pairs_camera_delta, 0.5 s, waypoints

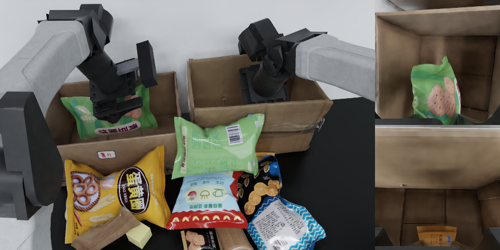R 176 -27 755, 2 20 98, 99 -14 1, 46. L -173 -39 713, 25 41 88, 17 88 -45, 63. Camera 623, -4 -68 -73

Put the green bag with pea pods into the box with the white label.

R: position x=-2 y=+8 z=+31 rotation rx=+0.0 ry=-1.4 rz=+1.6 grip=+28 | L: position x=+4 y=+24 z=+27 rotation rx=-3.2 ry=+1.1 rz=+0.5 grip=+11
